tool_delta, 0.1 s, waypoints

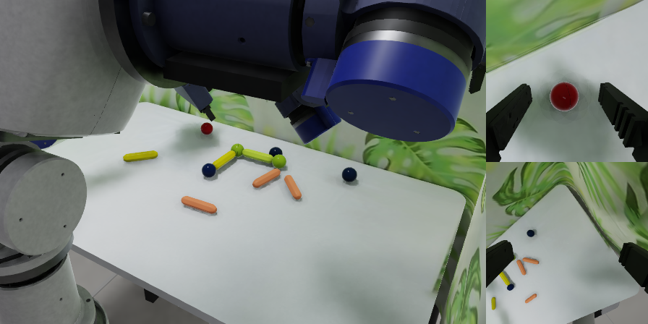R 344 268 729, 16 96 24, 35 18 -92, 82. L -104 552 1184, 42 87 25, 52 0 -85, 53. Camera 622, 0 52 86, 100 0 0

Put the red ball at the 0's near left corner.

R500500500500500500500 L495499511500500501501
